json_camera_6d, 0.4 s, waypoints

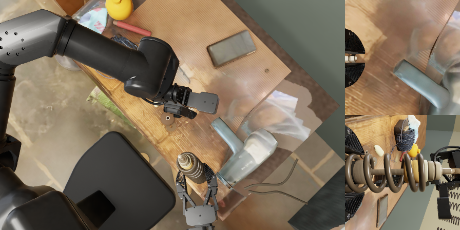R 62 153 913, -14 -92 37, 96 -21 -18, 59. L 64 -18 995, 37 17 91, -23 97 -8, 14. Camera 1061, 0 -10 -100
{"right": {"position": [0.062, 0.153, 0.913], "rotation": [-0.248, -0.328, -0.911, 0.959, -0.215, -0.184], "gripper": 0.059}, "left": {"position": [0.064, -0.018, 0.995], "rotation": [0.898, 0.180, -0.402, -0.232, 0.969, -0.084], "gripper": 0.014}}

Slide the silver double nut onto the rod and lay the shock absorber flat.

{"right": {"position": [0.062, 0.153, 0.913], "rotation": [-0.249, -0.327, -0.912, 0.959, -0.215, -0.185], "gripper": 0.018}, "left": {"position": [0.039, 0.003, 0.919], "rotation": [0.668, 0.008, -0.744, -0.147, 0.982, -0.121], "gripper": 0.000}}
